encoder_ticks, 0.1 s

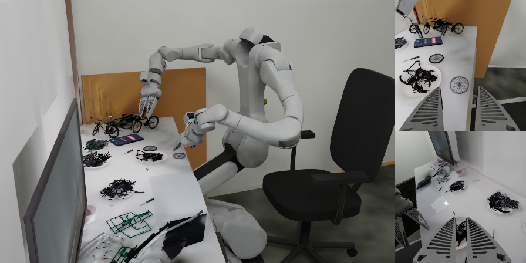R joints -114 -79 32 -121 71 -45 36, 456 -188 197, 39 69 -61, 76 -61 -20, 21. L joints 84 52 22 -136 -16 42 -56, 318 -33 73, 2 -77 -64, -100 -3 0, 81. Camera 884 1682 809, -33 -88 -34, -94 35 0
747,1154,2409,670,2855,1537,2454,21,3008,2641,2300,495,1865,2523,1416,81

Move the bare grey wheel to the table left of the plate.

820,1136,2341,687,2844,1544,2478,21,2996,2630,2322,502,1878,2528,1424,82
